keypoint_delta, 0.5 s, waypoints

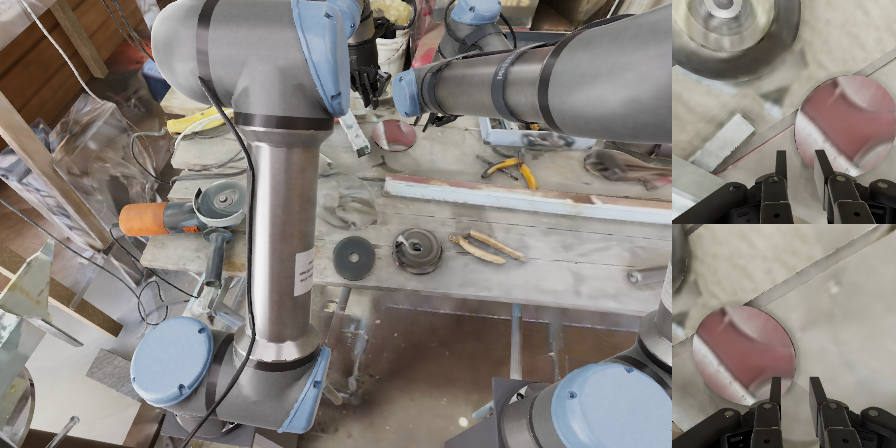R 167 686 731, -17 97 14, 78 23 -59, 21. L 50 691 819, 18 97 -14, 77 -23 -59, 21. Camera 764, -5 83 55, 100 6 0

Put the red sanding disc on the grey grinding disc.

R494523503497499502504501497 L506519496504498497496500501
